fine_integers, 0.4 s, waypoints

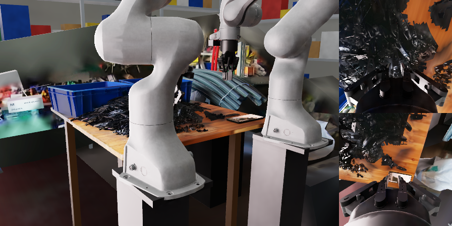R 322 -319 192, -1 1 -100, 16 -99 -1, 30. L 446 -91 66, 21 3 -98, -96 -20 -22, 32. Camera -635 662 337, 80 -56 -23, -57 -82 0
32196,-31918,19225,-31244,-2512,83,2993,44584,-9106,6632,-23072,18779,-2232,3188

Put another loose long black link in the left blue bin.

32201,-31932,19230,-31245,-2517,92,2981,44922,-9170,5672,-23079,18742,-2265,3235
